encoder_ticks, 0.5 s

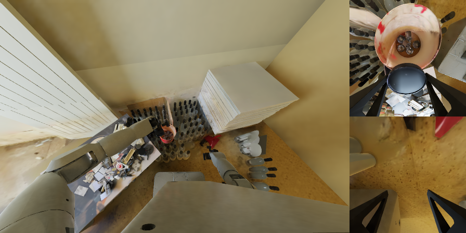R joints -5 -8 3 29 -2 -34 8, 323 -319 -153, 0 1 -100, 0 -100 -1, 89. L joints 33 44 -69 -87 8 52 37, 494 184 177, 6 -12 -99, -93 -38 -1, 77. Torso joints -382. Base. Camera 162 62 1002, 51 -1 -86, -1 -100 1
1989,1953,2081,2383,2021,1656,2134,89,2418,2552,1265,1053,2143,2636,2474,77,-382,0,0,2048

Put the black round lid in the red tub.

1989,1953,2081,2383,2021,1656,2134,89,2493,2481,1155,1141,2435,2659,2239,36,-382,0,0,2048
